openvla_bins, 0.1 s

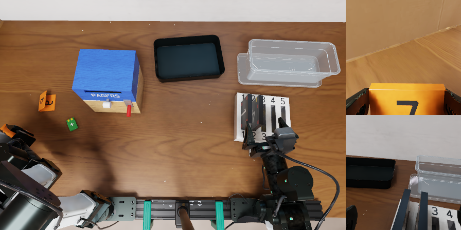R 262 26 630, -9 -91 40, 99 -11 -2, 91. L -533 63 680, -80 -44 42, 57 -78 26, 65. Camera 786, 0 -32 -95

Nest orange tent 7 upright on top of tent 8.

128 128 128 128 128 128 255 124 125 129 128 128 128 170
